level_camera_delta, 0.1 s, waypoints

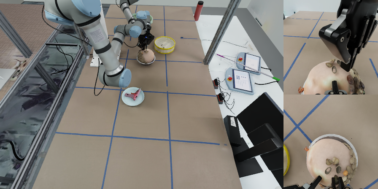R 14 824 1095, 4 99 13, -70 12 -70, 12. L 41 849 1137, 1 61 -79, -100 0 -1, 0. Camera 995, 0 82 58, 100 0 0

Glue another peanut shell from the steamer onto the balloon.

R500516500500499499489 L500500500500500500500
